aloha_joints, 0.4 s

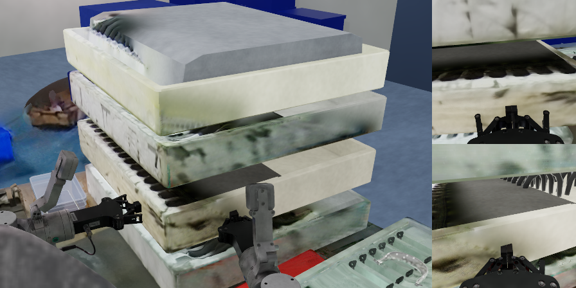R joints 26 11 -25 -57 22 -12 30, 622 -23 180, 72 69 0, 69 -72 0, 0. L joints -2 11 1 -84 -11 -2 -31, 551 156 183, 87 -50 -3, -50 -87 1, 0. Camera -90 -397 703, 79 46 -42, 51 -86 1
[-0.029, 0.187, 0.013, -1.473, -0.187, -0.043, -0.546, 0.00, 0.461, 0.197, -0.440, -0.991, 0.385, -0.211, 0.516, 0.00]

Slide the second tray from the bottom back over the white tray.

[-0.044, 0.200, 0.051, -1.466, -0.210, -0.047, -0.509, 0.00, 0.477, 0.196, -0.441, -0.967, 0.389, -0.217, 0.534, 0.00]
